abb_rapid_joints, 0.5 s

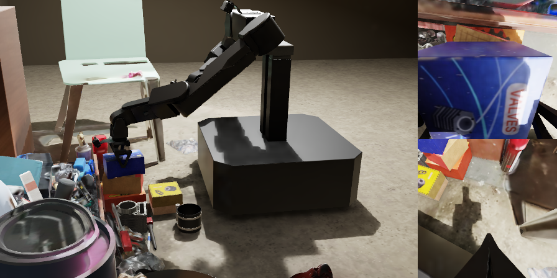R joints -1 59 50 -125 -44 -30 35, 401 -226 308, 57 28 -77, 43 -90 -1, 0. L joints 52 -4 -67 39 69 42 -65, 658 104 206, 1 0 -100, 22 -98 0, 99. Torso joints 317. Base. Camera 564 1858 926, -14 -93 -34, -99 15 0
T_ROB_R: MoveAbsJ [-1.0,58.7,49.6,-124.9,-44.0,-29.9,35.0], vmax, fine, tool0;
T_ROB_R: g_MoveTo 0.0;
T_ROB_L: MoveAbsJ [52.2,-4.2,-66.8,38.5,68.7,42.4,-64.8], vmax, fine, tool0;
T_ROB_L: g_MoveTo 99.0;
Set_torso [316.7];
Set_base [0.0,0.0,0.0];

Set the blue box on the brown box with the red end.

T_ROB_L: MoveAbsJ [52.8,-6.7,-67.8,47.7,68.1,50.3,-71.3], vmax, fine, tool0;
T_ROB_L: g_MoveTo 99.5;
